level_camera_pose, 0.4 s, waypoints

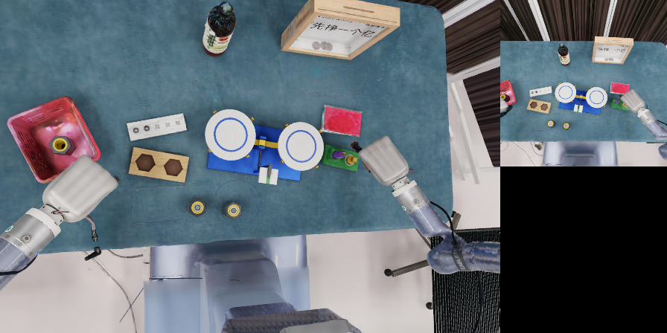R 516 809 76, -1 99 11, -65 -9 75, 33, tips -14 95 124, -27 129 139, -29 76 89, -43 78 74, -58 79 61. L -119 744 -17, 18 97 -18, 70 0 71, 0, tips 2 100 108, 24 105 137, 23 80 76, 40 82 68, 57 81 60. Camera 894, 25 97 5, 97 -25 0
R629702269499599511435491575033t500500500i500500500m500500500r500500500l500500500 L470686246518597482570500571000t500500500i500500500m500500500r500500500l500500500

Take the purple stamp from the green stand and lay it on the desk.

R625698268512594533423487563039 Li500499500
